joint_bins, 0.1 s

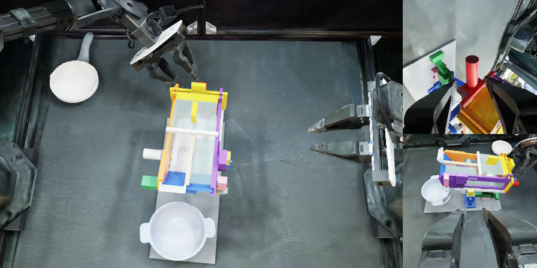R joints -10 -55 49 7 35 -8, 29 -192 306, 8 87 -48, 100 -8 1, 20. L joints 47 24 5 -58 63 -11, 224 26 130, -41 -67 -62, 10 -71 70, 38. Camera -173 -23 868, 35 2 -94, 2 -100 -1

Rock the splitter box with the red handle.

128 128 128 128 128 128 90 128 128 128 128 128 128 158
